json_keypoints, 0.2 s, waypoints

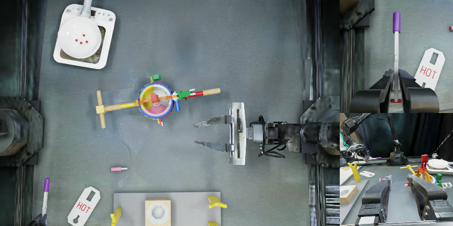R -6 -63 146, -1 99 13, 100 1 -1, 30. L -223 331 92, 56 -9 -82, -9 -99 4, 5. Camera 0 7 849, 7 0 -100, 0 -100 0
{"right": {"points": [-5.4, -182.3, 129.6, -31.1, -63.6, 145.7, 19.0, -63.3, 145.3]}, "left": {"points": [-290.4, 341.6, 190.2, -224.1, 318.6, 92.1, -221.7, 343.4, 91.1]}}

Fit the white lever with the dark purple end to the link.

{"right": {"points": [-5.4, -182.3, 129.6, -30.9, -63.5, 145.7, 18.8, -63.2, 145.4]}, "left": {"points": [-253.3, 319.7, 243.9, -181.9, 287.1, 152.6, -179.5, 306.8, 149.7]}}
